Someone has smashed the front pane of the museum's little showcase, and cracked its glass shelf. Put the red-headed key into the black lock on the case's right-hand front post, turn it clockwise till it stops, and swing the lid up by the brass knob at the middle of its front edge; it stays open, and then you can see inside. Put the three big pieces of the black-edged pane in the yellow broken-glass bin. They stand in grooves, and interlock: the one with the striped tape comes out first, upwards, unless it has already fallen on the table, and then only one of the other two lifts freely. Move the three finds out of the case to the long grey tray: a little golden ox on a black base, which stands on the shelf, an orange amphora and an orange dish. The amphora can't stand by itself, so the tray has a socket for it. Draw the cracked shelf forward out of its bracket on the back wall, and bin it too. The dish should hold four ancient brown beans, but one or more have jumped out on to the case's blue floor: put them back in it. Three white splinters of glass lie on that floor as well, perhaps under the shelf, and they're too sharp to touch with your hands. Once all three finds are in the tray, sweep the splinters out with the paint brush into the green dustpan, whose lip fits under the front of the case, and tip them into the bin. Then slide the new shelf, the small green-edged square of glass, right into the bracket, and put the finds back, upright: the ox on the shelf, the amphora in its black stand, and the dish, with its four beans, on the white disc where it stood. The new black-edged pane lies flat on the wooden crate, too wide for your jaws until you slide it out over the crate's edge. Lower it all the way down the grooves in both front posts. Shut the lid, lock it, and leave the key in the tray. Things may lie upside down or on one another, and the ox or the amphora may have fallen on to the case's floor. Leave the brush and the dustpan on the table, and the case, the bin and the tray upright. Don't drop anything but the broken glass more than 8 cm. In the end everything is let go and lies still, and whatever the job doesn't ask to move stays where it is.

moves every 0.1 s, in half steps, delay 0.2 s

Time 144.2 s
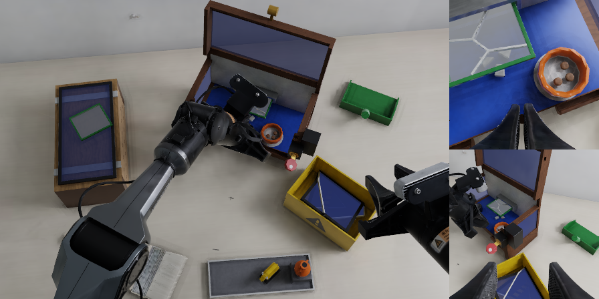C564 R559672323468548581593499538041 L514724369535585539574500433004

L550454505511504491500
L544450507511504491500
L541448510513504491500
L541446510513504491500
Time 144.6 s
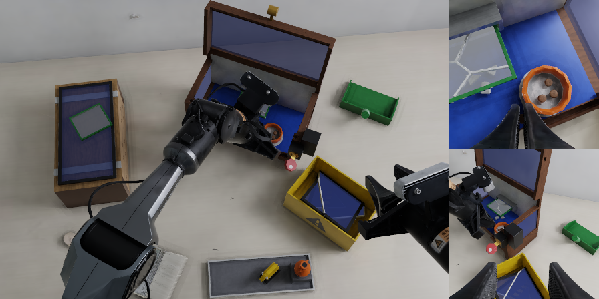C564 R559672323468548581593499538041 L519723369536585538573500432004

L541446508513502491500
L542448506511502491500
L542450506511502491500
L534450506511502491500
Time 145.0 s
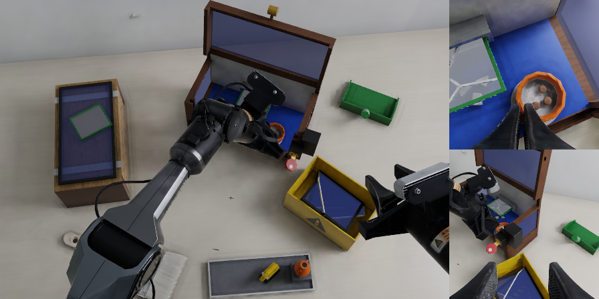C564 R559672323468548581593499538041 L522723369537584539572500431004

L527450507511502491500
L523450509511502491500
L521450508511502491500
L521450508511502491500
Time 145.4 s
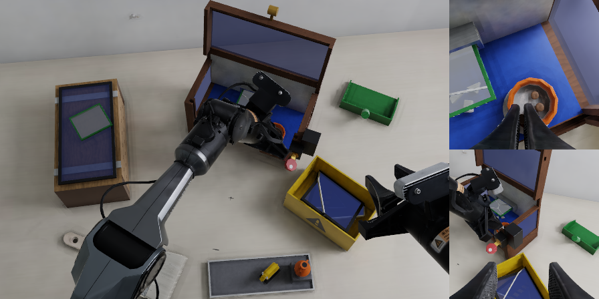C564 R559672323468548581593499538041 L524723369537584539572500430004

L521450508511502491500
L519454506509500491500
L516462504507500493500
L512470503507500495500
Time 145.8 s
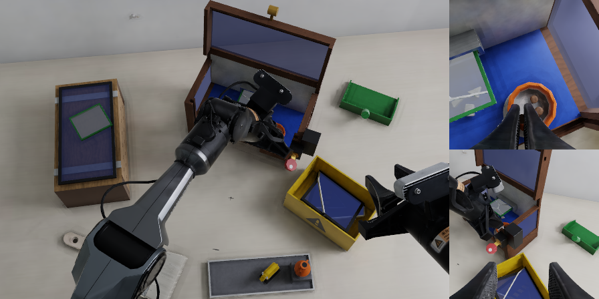C564 R559672323468548581593499538041 L525721370538583540572501430004

L506480505
L502490504
hold
hold
